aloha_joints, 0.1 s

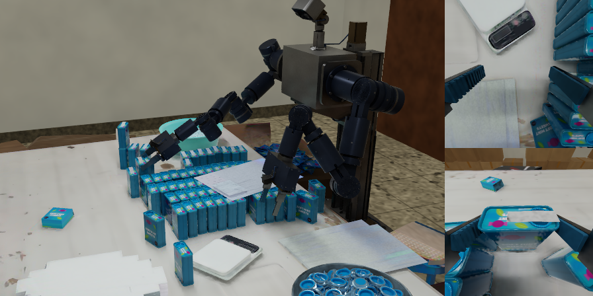R joints 150 -109 15 31 -3 -50 -102, 707 -116 122, 85 0 -53, 0 -100 0, 85. L joints -108 -77 117 -135 -16 128 -36, 397 420 134, 30 0 -95, -2 -100 0, 91. Camera 1040 1739 864, -32 -88 -34, -94 34 0
[-1.882, -1.337, 2.040, -2.350, -0.277, 2.228, -0.631, 0.99, 2.626, -1.904, 0.267, 0.541, -0.058, -0.868, -1.786, 0.92]

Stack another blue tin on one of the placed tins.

[-1.882, -1.337, 2.040, -2.350, -0.277, 2.228, -0.631, 0.99, 2.663, -1.829, 0.344, 0.761, -0.009, -1.027, -1.890, 0.76]
